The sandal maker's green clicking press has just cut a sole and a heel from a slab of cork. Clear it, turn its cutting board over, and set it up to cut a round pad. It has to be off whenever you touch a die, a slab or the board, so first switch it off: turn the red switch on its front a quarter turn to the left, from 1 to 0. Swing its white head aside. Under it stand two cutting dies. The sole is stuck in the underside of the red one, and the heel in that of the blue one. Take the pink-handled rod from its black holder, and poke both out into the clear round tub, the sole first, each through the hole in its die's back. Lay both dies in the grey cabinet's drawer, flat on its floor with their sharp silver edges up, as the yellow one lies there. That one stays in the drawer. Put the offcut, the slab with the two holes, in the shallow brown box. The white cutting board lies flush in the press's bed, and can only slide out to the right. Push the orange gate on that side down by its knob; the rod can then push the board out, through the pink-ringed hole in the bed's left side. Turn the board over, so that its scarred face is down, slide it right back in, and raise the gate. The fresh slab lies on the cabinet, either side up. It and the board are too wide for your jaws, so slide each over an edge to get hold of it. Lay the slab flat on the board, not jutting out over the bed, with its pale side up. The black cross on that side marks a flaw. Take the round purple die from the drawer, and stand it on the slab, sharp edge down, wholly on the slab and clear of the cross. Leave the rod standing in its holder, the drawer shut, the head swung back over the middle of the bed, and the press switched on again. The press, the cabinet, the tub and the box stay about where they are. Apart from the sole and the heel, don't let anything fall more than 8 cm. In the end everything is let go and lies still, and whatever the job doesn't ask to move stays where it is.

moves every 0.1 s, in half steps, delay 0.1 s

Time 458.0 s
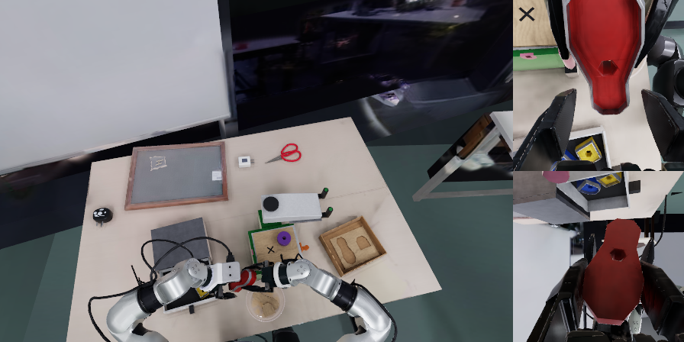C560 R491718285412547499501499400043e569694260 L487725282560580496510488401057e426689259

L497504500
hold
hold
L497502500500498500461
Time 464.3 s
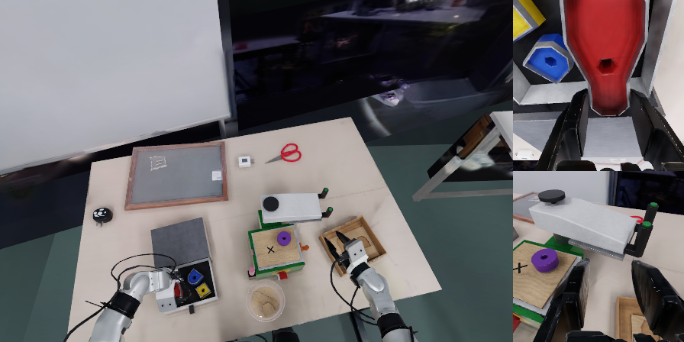C560 R557718318454526585588499548038e579687238 L435749293497597524402501482034e419689246

R530506527500514503500
R510508532500508500500
R505512536500506500500
R508510530500506497500
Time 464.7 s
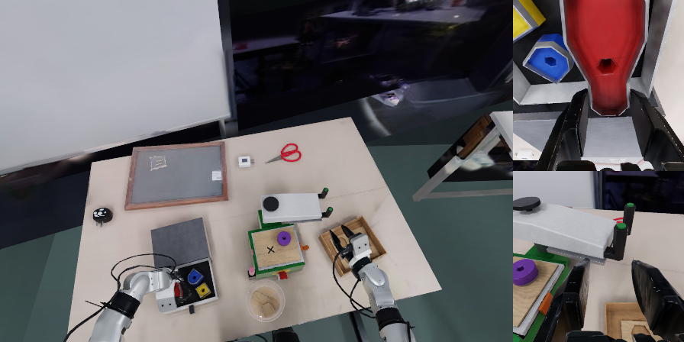C560 R561719324460524588591501541038e579691241 L435749293497597524402501482034e419689246

R509508525
R509504519
R506506516499504499500
R505506514
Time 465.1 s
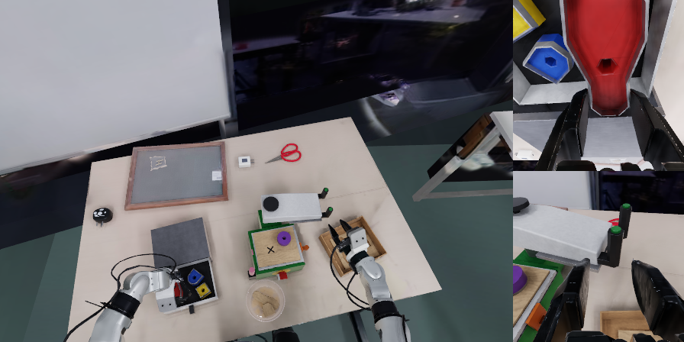C560 R561721328461524589592501540038e578694244 L435749293497597524402501482034e419689246

R503506516
R505504514
R505504509
R507504502
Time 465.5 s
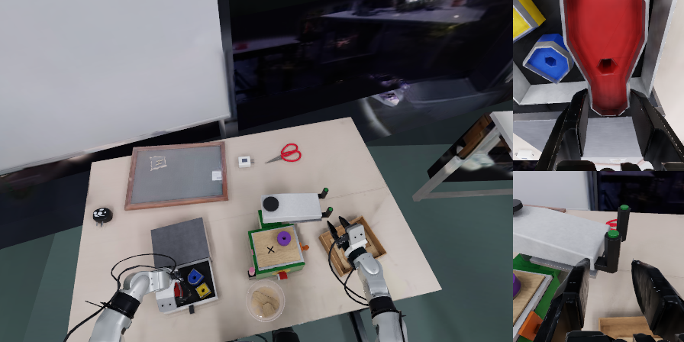C560 R560721331462524589592502539038e577695247 L435749293497597524402501482034e419689246

R504504499
R504502499
R504502499
R504502499
hold
